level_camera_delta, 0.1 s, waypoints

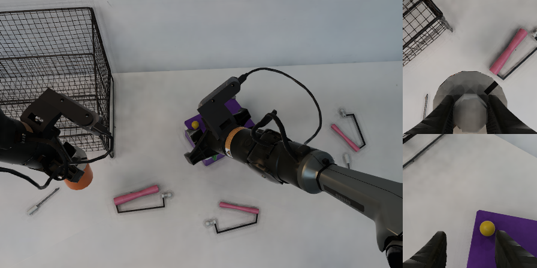R -4 654 385, -49 65 59, 74 -5 67, 35. L -223 572 281, 17 94 29, 82 3 -58, 21. Camera 783, 0 87 49, 100 0 0

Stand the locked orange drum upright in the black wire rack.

R509510512490511499499 L443472570506456496479
